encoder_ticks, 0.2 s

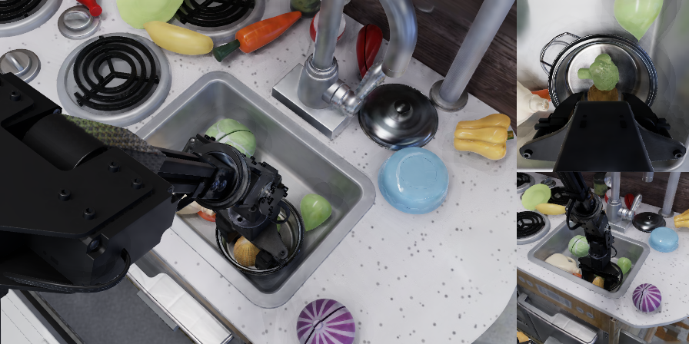R joints 6 28 33 1 30 4, 280 33 -37, -1 -1 -100, 3 -100 1, 39. Camera 138 -114 550, 33 31 -89, 68 -73 0
2121,2364,2421,2059,2384,2099,39

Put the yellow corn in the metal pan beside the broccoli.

2119,2301,2424,2060,2449,2095,38
